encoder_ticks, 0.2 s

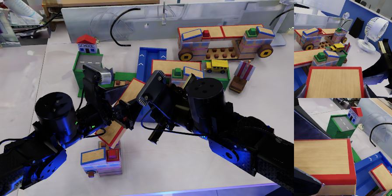R joints 40 77 54 -1 -2 -25, 329 -22 222, 66 62 -43, 75 -56 34, 13. L joints -36 76 42 29 14 -19, 326 17 245, 64 -76 -11, -68 -62 39, 63. Camera -2 0 710, 56 -2 -83, -2 -100 1
2504,2920,2663,2036,2027,1768,13,1633,2908,2522,2379,2207,1827,63

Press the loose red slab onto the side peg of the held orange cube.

2504,2920,2663,2036,2028,1768,0,1633,2911,2518,2385,2205,1832,23
